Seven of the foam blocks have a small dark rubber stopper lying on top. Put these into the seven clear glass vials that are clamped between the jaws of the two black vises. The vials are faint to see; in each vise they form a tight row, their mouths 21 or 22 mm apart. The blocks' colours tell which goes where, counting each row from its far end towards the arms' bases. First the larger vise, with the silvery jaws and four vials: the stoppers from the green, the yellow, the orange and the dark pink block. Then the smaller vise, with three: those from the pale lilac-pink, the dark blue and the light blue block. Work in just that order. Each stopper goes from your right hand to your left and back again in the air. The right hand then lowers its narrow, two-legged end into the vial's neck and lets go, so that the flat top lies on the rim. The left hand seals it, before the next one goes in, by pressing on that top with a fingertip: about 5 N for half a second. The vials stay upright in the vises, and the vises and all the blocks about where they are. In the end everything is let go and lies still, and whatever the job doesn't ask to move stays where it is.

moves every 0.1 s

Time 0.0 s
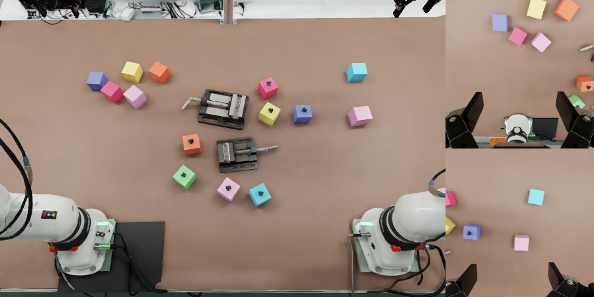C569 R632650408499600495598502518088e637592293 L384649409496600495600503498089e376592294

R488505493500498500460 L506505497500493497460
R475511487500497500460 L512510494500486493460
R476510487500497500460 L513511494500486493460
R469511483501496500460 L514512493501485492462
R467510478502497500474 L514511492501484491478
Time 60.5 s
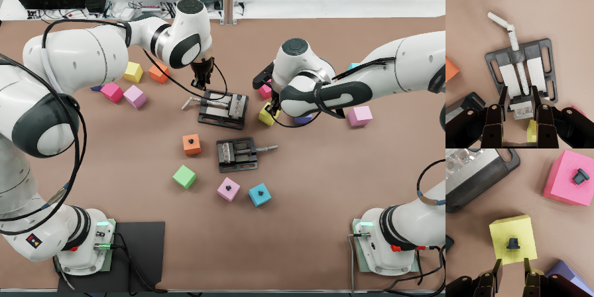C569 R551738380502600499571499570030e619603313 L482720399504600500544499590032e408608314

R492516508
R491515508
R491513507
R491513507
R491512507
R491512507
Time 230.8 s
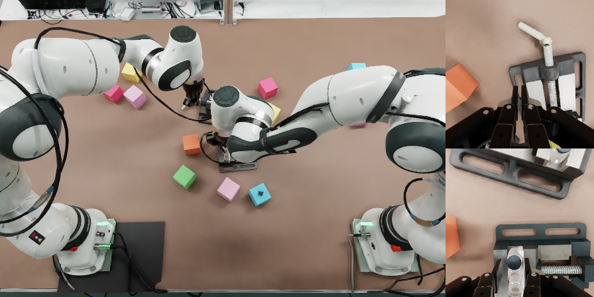C569 R500744347499600500600501510031e594613308 L473731387500600500542500591007e403604311

hold
hold
R500499499
R500485499
R500470499
R507458503500494500500
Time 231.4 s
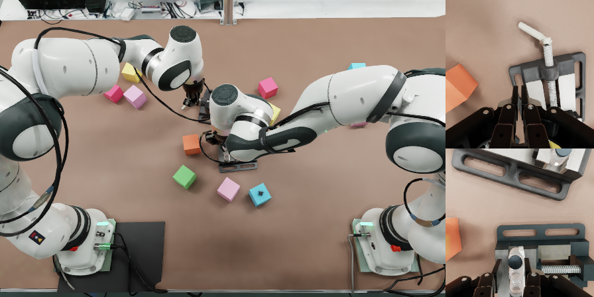C569 R500742348499600501600501510031e594613308 L473731387500600500542500591007e403604311

R515449504499489500500
R520451503499487501500
R532461507498485501500
R542474509498483501500
R550485509497482501500
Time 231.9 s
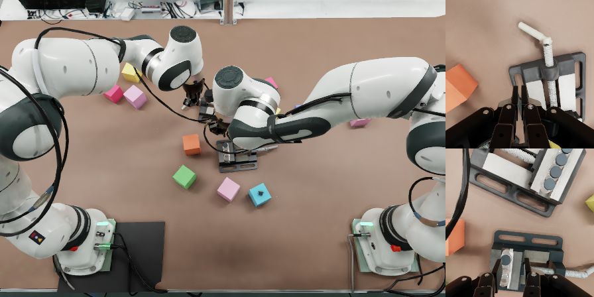C569 R505729354500600503597499525031e600607306 L473731387500600500542500591007e403604311

R555491508497482501500
R555492508497482501500
R553491508498482502500
R552491508498482502500 L506500491
R552491508498482503500 L512500483
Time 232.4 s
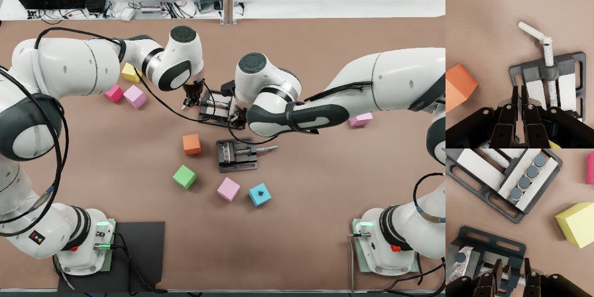C569 R523729362503600501589497545031e608603305 L473731386500600500542500591007e403604311

R551491508498482503500 L518500475
R551491508499482503500 L524499467
R551492509499482503500 L527498461
R550492508499482504500 L527497458
R549492508499482504500 L526496457
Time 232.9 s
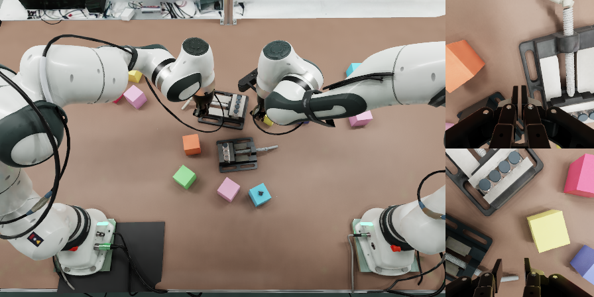C569 R539728370504600499578497563031e614600304 L483732375500600499543501590007e405604308

R549492509500482504500 L524495457
R549492509500482503500 L523494457
R537493504500487503500 L514493469
R537493504500487503500 L515493469
R538493505500486504500 L516493468
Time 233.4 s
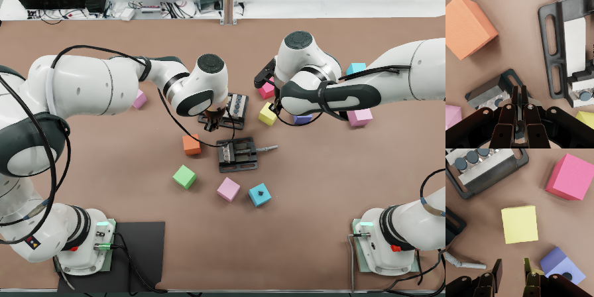C569 R553727376504600499565498576031e619598302 L493733362500600498543501590007e408603305

R543493508500484504500 L520494463
R536493504500488504500 L515494469
R538493505500487503500 L512505473
R540494506500486503500 L509516478
R542495508500484503500 L508525480
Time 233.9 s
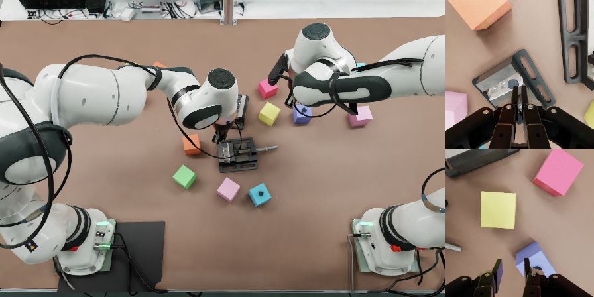C569 R566727383505600498551499586031e622597302 L499734351500600499543501590007e411604303

R535495504500488503500 L506522485
R527503500501490504500 L505517490
R519510496501492504500 L503510496
R515515494501493504500 L501504499
R514516494500494503500 L501501500
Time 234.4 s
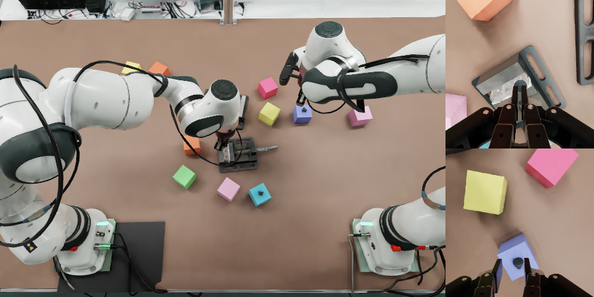C569 R574729386505600499542499591031e624597303 L500740348500600499543501590007e413606304

R513515496500494503500 L500501500
R511514498500494503500 L500501500
R508512499501495503500
R506509499501496503500 L500503500
R505507498501497503500 L500504500
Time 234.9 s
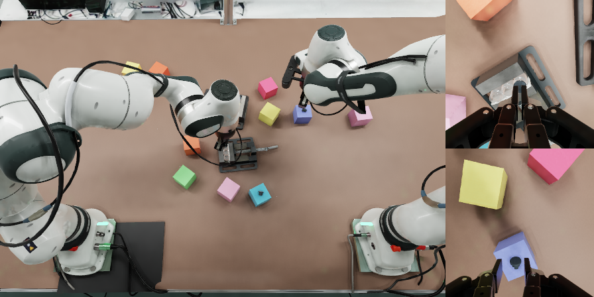C569 R576732386504600498539500592031e624597304 L500741348500600499542501591007e413606304

R505505497501497502500 L500505500
R505504497501497502500 L500504500
R505504497501497502500 L500503500
R505503497 L500502500
R504501497 L500502500
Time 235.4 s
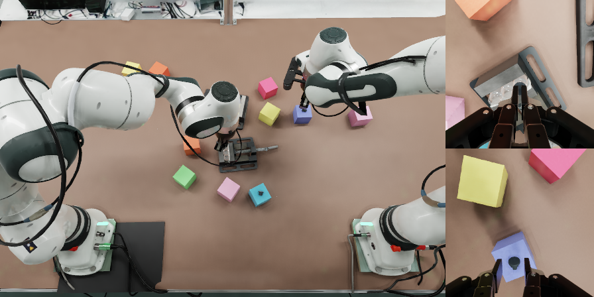C569 R577734386503600499537500593031e625597304 L500742348500600499542501591007e414606304

R502499497
R499497497 L500502500
R498495497
R498495498 L500502501
R499495498 L500502501
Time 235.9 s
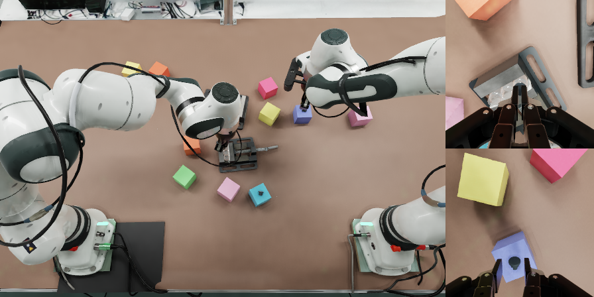C569 R577734385502600499536500593031e625597304 L500742348500600500542500591007e414606304

R500496499 L500502500
R501497498 L500502500
R501498498 L500503500
R501499498 L500504500
L500503501
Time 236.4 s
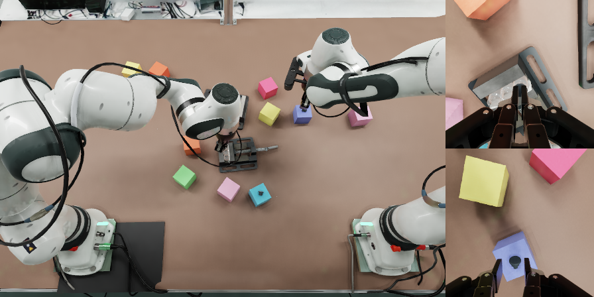C569 R577733385502600500537500593031e625597303 L500743348500600500542500591007e415607304

L500502501
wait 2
L500502501
L500502501
L500502501
L500502501
L500502501
L500502501
L500502501
L500502501
L500502501
L500502500
L500502500
L500502500
L500502500
L500502500
L500502500
R500507501 L500502500
R501515502500499501500 L500502500
R501521502 L500502500
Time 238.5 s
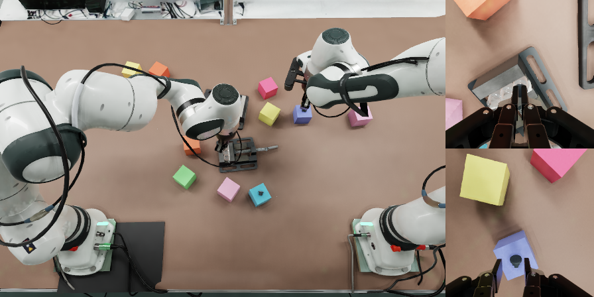C569 R577734385502600499536500593031e625597303 L500743348500600500542500591007e415607304

R501527502 L500502500
R500528502 L500496500
R499528503 L500490500
R500525504 L498478500500496497525
R501521505 L496469500500493494525
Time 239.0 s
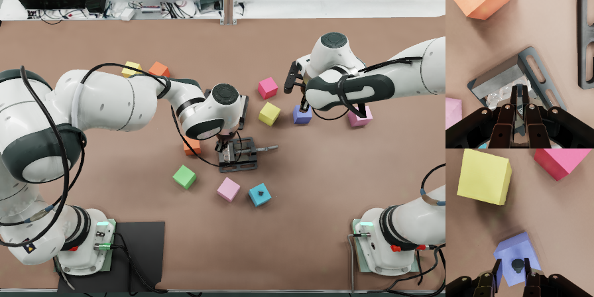C569 R577738384501600497536502593031e625598306 L501743349500600501540499591015e414606304

R501518505 L495465500499493493522
R501516506 L490462496498490490509
R501515506 L486463492497488489500
R501515506 L484466490497487488500
R501515505 L485473488497491491500
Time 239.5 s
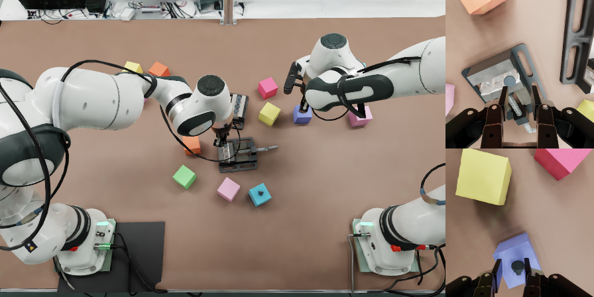C569 R577739384501600498536502593031e625599307 L500736352511599502528495596032e409602302

R501515505 L486477487497492492500
R502514504 L487479488497493493500
R501510502 L488480489497493492500
R500505501 L487480490497493492500
L486480490497493492500
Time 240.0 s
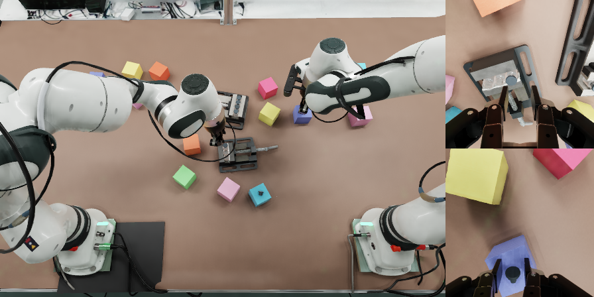C569 R578744385501600499535501594031e624600310 L498733352519598502518495598032e405600299

R499496500 L487480490497495493500
R499495500 L489481490498497495500
R499496500 L492483490498499497500
R500496501 L494484490498501497500
R500496501 L496485489498501497500
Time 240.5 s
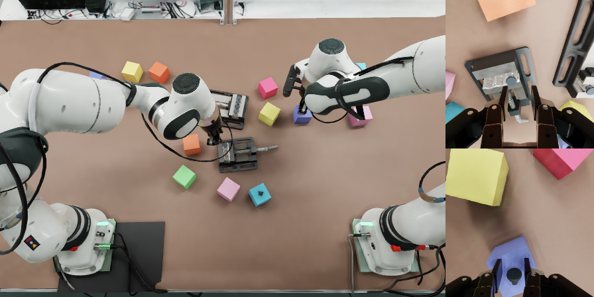C569 R577744385501600499536501593031e624600310 L496732352522598502513495599032e403598298

R501496501 L496486489498501498500
R501496501 L495487491
R501496500 L495489494
R501497499 L496493496
R501498499 L497497498
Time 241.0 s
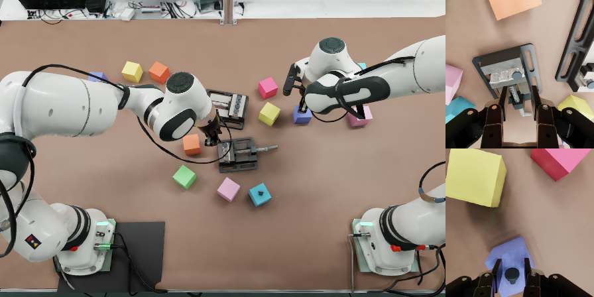C569 R577743386501600500536500593031e624600310 L495728349524597501514496599032e400596295

R501499498
R502500498 L501503500
R502500497 L502503501
R502500497 L503503501
R501500498 L503502502
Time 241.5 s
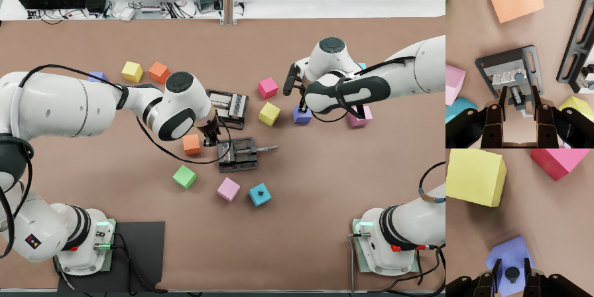C569 R577743386501600499536500593031e624600309 L494728349523597500514496599032e399596295

L503502502
L504502502
L504502502
L504502502
L503502502
L503501502
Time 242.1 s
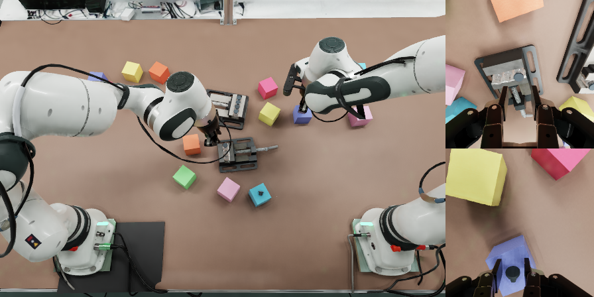C569 R578742385501600499536500593031e624600309 L494728349523597500514497599032e400596295

L502501501
hold
hold
R500500499500500500485 L495496504499494494500
R500500499500500500484 L491493509497488489500
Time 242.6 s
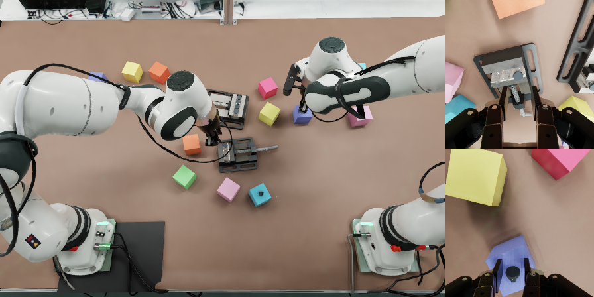C569 R577742385501600499536500593023e624600309 L495728350526597498511499599032e400596296

R500500499500500500485 L486490514496484485500
L480489515497481484500
R500485499500502501500 L476487514496481484500
R499470499500504502500 L475485512496481485500
R499469499500504502500 L477487507498486490500
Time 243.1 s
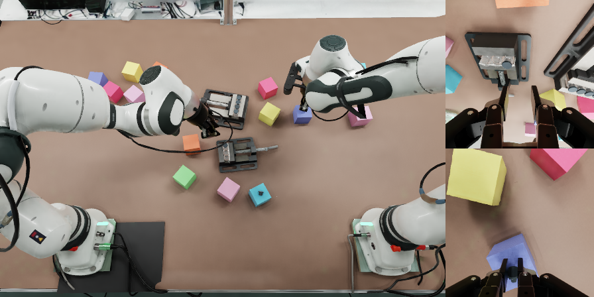C569 R578739386502600499537500593015e624599307 L493726356547588496490509599032e397596296

R486467498500508504500 L478488507498488491500
R473469497499512507500 L480488506497488492500
R464473496498514508500 L480489506497488491500
R456479497498516509500 L479490505495488491500
R451484499497516509500 L479489504494489491500
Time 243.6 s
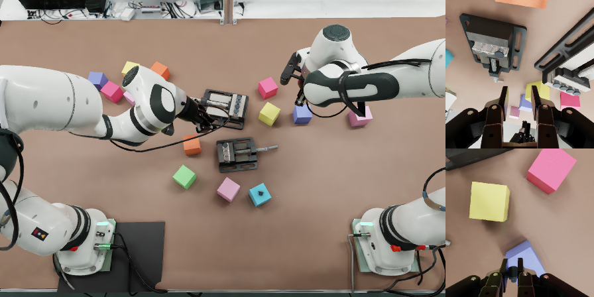C569 R569728384496600501549502587015e625596301 L490723360558581499476518596032e395595295

R446488500497517510500 L479489503493489491500
R456492501497513508500 L481490501495492493500
R455494503496513508500 L480490501495492493500
R452495504496514509500 L480490502494492492500
R446495505495516510500 L479490503493491491500
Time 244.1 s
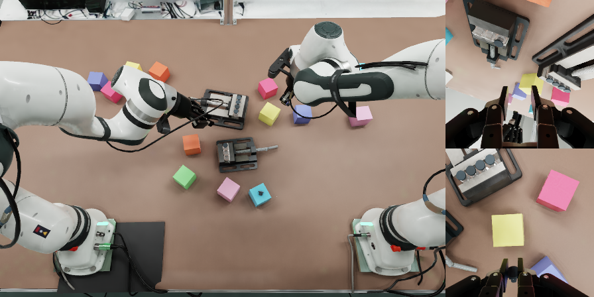C569 R555723383488599501563506577015e623596300 L488720363568574499469529590032e393594295

R453499506495513509500 L479492501495492493500
R450500507495513509500 L479492501494492493500
R447501507494514510500 L480492500493492492500
R441500508494516511500 L479491501492491491500
R449502508494513510500 L480492501493493493500
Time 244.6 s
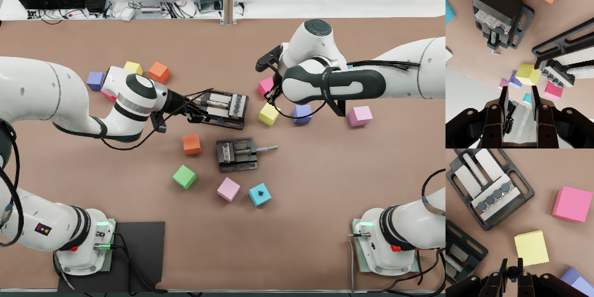C569 R541719381481598500574514566015e620597301 L485718366576565500465542584032e391594296

R447502509494513510500 L479492501493493493500
R445501510494514510500 L480492500492492492500
R440499510494516511500 L479492500491491491500
R447501510495513510500 L480494498492493494500
R446501510494513510500 L480494499492494493500
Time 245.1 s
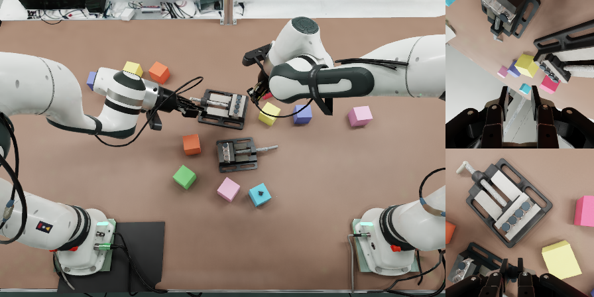C569 R527716381474597500582522553015e617599304 L482716369583556500464553577032e389594298

R445501510494514511500 L481494500491493492500
R440499511493516512500 L481493501489492491500
R448501511494513510500 L482497499490493494500
R447501511493513510500 L483498499489493493500
R444501511493514510500 L484498499487493493500
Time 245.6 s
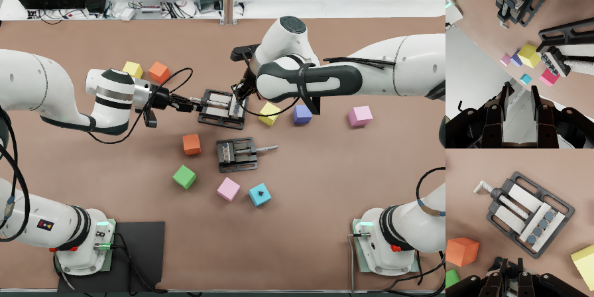C569 R512713380467594499587531539015e613602307 L479712372589546500466564569032e387594299

R439499511492516511500 L484498500485493491500
R448502511493513510500 L485501500487494493500
R447502511492513511500 L486502502487494493500
R446501512492514511500 L487502503486494492500
R445500513492515511500 L489501503486494492500
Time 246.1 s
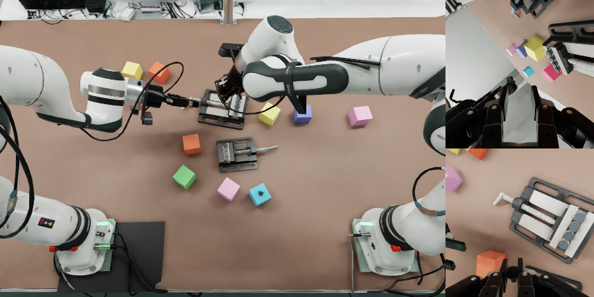C569 R497710380459591499589540523015e609605310 L476710374593536500471576558032e385595302

R449501512492513510500 L489502503487495493500
R461504512494509508500 L496502505484494491500
R473507513496506506500 L503502507481494488500
R482508514497504505500 L510504506483495489500
R486508514498504505500 L512509504486497492500
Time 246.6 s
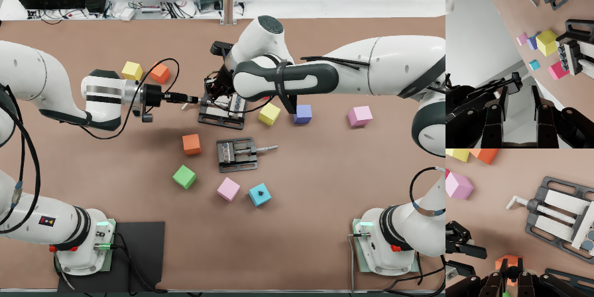C569 R489709379456590498588544516015e606608312 L476707376597524501479586546032e385597307

R487508514498503504500 L511511502489498496500
R488508513498503504500 L510510500491498498500
R489509511498502503500 L510508498492498499500
R492508509498502503500 L510506496492499499500
R495506505 L510506494492499499500
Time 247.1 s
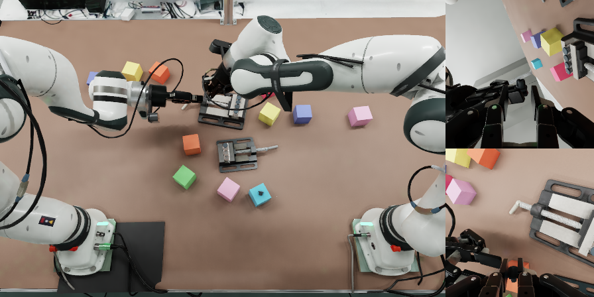C569 R486711383452588498587547512015e604611315 L481709378598518501483590540032e386600313

R498502502 L509507494493499499500
R501498499 L506508494494499500500
R502496498 L503508494494499500500
R503496497 L501507494495500501500
R503497496 L500507494495500501500
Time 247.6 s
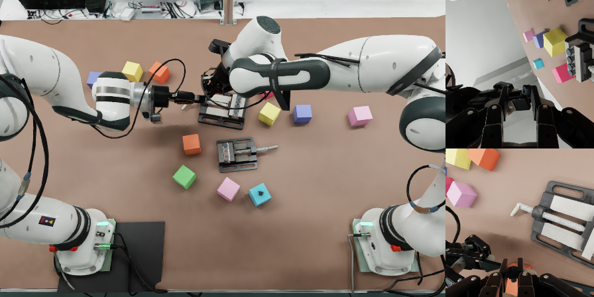C569 R485712384452587498587548511015e603612316 L483709378599516501485591538032e386601314

R503497496 L500507494496500502500
R504497497 L500507494495500502500
R504498497 L500506494496500502500
R505498498 L499506495497500502500
R505499498 L499504496
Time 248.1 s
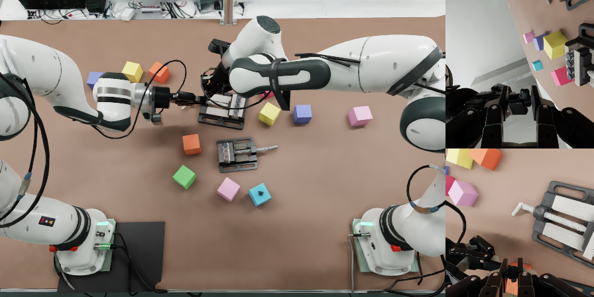C569 R485711383451587498587549512015e604612316 L483710377599516500485593534032e387601314

R505500497 L498504497
R505501497 L497503498
R504501497 L497501499
R503501497 L498500499
R501500498 L498499499
